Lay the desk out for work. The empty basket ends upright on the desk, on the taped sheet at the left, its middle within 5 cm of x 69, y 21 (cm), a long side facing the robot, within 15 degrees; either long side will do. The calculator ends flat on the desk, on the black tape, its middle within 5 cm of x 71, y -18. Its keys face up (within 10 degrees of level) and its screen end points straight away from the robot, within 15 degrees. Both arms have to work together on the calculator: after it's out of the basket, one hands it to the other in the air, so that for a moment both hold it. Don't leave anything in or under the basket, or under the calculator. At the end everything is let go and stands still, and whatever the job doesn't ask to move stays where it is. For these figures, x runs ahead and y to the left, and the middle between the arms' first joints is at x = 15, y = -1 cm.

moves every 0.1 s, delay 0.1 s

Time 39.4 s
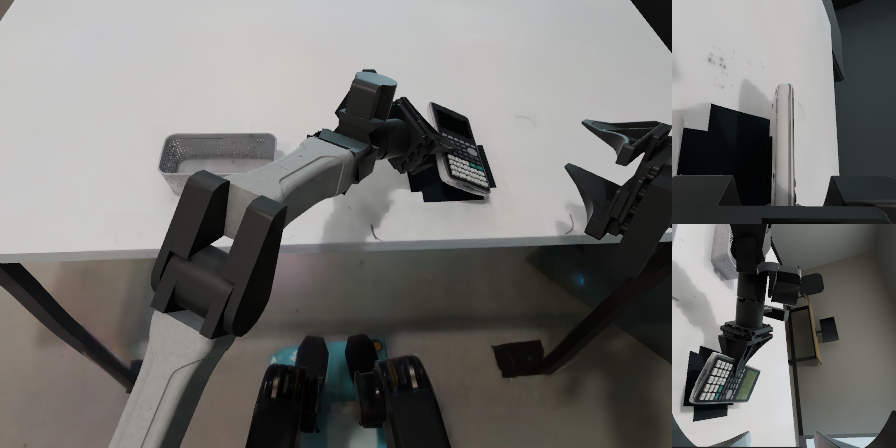C554 R573602353430519569506406532055 L549641388571541557548412504018

L504522497499500504490
L505525497499501504490
L504523497499501504490
L504520497499501503490
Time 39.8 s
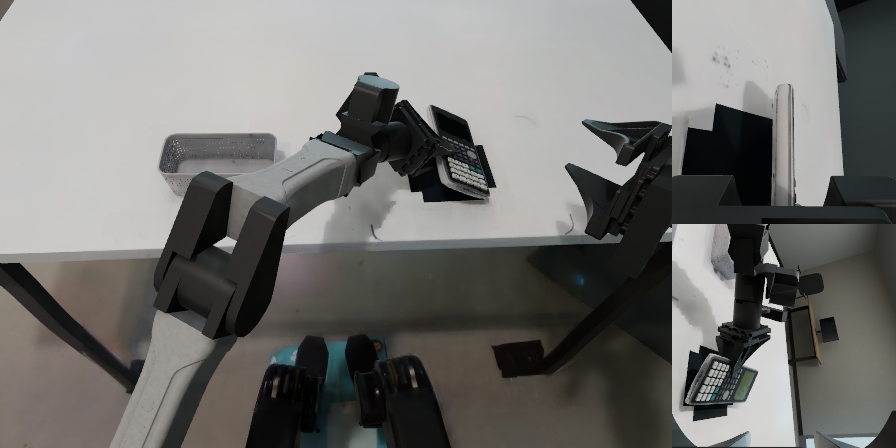C554 R573602353430519569506406532055 L549643388570542558549413504018

L503515497
L503512497
L503512497
L503511497
L503511497
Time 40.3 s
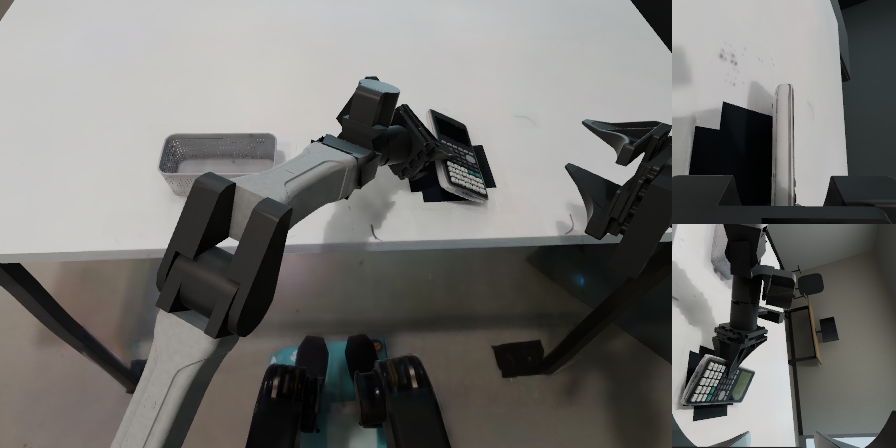C554 R573602353430519569506406532055 L549645388570543558550413504018

L502510498
L501507499
L500506500
L500506500
